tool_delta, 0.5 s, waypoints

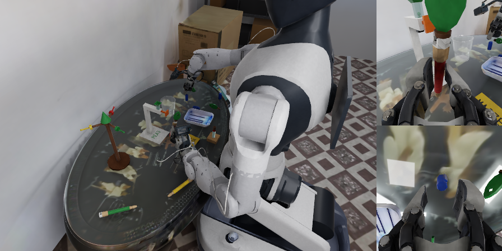R -14 888 1249, -30 95 10, 33 0 94, 39. L -69 801 825, -46 -17 87, 88 9 48, 15. Camera 958, 0 69 72, 100 0 0

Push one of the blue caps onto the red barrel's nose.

R482502540500499500501 L500500500500500500485
